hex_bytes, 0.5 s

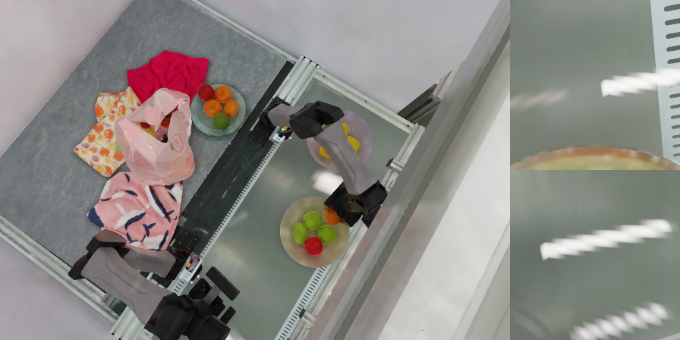R -142 852 -259, 18 97 -18, 75 -26 -61, 74. L 260 972 36, 0 100 0, 73 1 -68, 58. Camera 1053, 0 98 19, 100 0 0

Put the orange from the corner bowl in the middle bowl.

8008008008008008000027D77F67B97FB7EC7EE514
